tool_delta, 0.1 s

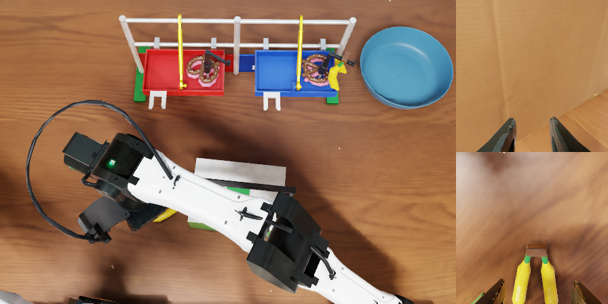R -174 817 172, -13 99 -11, -61 1 79, 44. L -538 599 103, -83 4 56, 56 0 83, 24. Camera 901, -1 94 33, 100 1 0

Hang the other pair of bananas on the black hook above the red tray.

R499499509501500500501 L500500500500500500501
